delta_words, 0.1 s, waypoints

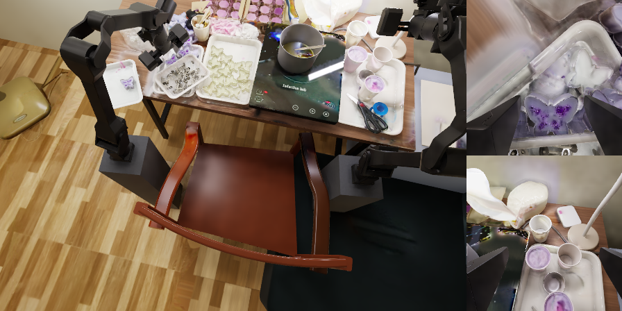R 477 547 588, 9 62 78, 99 -2 -10, 86. L -223 806 681, 2 97 25, 73 -18 66, 58. Camera 851, 2 94 34, 100 -2 0

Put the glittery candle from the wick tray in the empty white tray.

R right 0 tipaway 0 L down 4 tipaway 0 close 17
